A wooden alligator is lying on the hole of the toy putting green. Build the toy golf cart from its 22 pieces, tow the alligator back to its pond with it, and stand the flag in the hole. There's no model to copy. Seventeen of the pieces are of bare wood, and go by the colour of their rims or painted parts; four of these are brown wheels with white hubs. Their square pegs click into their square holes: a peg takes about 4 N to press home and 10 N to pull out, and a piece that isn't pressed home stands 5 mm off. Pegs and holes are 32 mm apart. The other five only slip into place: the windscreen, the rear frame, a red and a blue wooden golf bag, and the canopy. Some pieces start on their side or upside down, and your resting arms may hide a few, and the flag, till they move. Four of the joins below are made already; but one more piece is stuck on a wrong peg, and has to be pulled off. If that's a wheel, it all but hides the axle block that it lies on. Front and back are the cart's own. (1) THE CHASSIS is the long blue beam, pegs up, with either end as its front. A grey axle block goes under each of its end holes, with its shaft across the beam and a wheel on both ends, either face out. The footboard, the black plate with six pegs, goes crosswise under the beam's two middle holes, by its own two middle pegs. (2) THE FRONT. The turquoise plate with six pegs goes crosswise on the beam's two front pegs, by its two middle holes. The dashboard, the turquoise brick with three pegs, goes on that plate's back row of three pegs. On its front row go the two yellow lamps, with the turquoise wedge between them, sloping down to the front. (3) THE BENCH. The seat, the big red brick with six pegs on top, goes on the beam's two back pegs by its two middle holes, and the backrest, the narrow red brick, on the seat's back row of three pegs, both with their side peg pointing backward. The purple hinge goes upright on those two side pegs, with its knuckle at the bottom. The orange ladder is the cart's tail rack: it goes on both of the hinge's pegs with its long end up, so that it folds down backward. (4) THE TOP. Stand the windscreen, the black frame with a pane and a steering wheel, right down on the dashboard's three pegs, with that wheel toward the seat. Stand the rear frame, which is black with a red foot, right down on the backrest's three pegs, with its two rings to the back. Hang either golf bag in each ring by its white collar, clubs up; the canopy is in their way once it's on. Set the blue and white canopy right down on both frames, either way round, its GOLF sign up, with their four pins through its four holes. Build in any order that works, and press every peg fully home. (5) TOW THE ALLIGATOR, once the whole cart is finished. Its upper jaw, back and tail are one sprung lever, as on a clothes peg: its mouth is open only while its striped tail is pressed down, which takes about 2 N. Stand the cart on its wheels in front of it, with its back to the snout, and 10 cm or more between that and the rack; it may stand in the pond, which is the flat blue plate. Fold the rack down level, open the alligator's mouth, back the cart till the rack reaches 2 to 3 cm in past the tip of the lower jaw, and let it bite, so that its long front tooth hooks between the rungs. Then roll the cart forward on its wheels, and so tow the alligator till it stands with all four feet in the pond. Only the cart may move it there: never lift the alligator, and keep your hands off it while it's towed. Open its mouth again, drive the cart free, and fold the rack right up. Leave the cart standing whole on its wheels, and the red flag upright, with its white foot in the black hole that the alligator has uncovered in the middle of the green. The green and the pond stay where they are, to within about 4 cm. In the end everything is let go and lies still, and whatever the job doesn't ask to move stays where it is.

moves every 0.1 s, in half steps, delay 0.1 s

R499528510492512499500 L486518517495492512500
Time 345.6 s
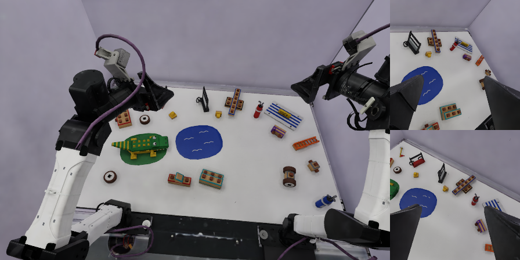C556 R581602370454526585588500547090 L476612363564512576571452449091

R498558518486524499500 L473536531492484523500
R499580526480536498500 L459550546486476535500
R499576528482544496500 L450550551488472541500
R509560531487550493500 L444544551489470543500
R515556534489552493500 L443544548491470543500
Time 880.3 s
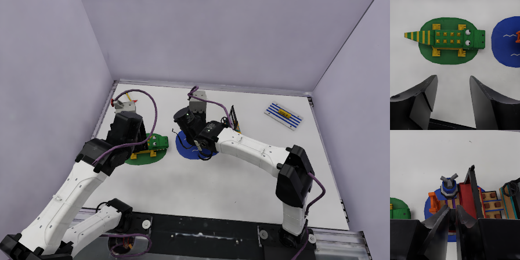C556 R504670382503543590600500497007 L448662352491565575599497514050

R496514504509502507493
R495516506508502505493
R495512506508502505493
R495516506506502503493
R496514504506502503493
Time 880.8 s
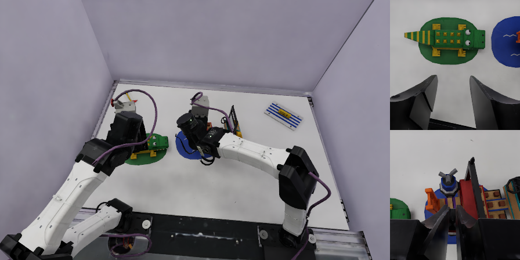C556 R504673382502541591600502497007 L448662352491565575599497514050

R496508504506502503493
R496508504
R498506504
R498506504
R498506504
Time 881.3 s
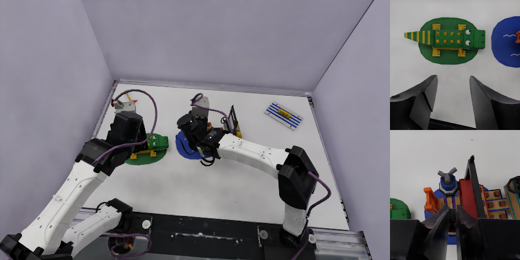C556 R504673382502541591600502497007 L448662352491565575599497514050

R498504504
R498502504
hold
hold
hold
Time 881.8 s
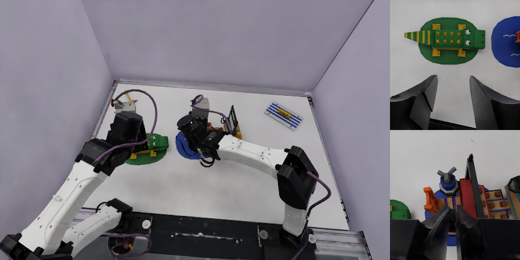C556 R504674382502539592600503496007 L448662352491565575599497514050

hold
hold
hold
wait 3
R498502500500500498515
R500502500498500498515
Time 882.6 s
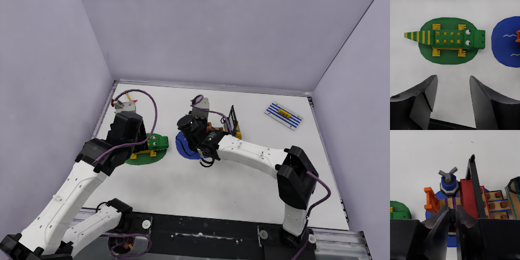C556 R504673382502539592600504496008 L448662352491565575599497514050

R500502500498500498514
R500506496
R500506496
R500504496
R500502496
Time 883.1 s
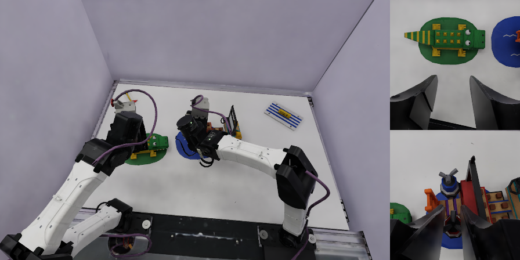C556 R504673383503538593600504496021 L448662352491565575599497514050

hold
hold
R499480490
R498458484
R499416472
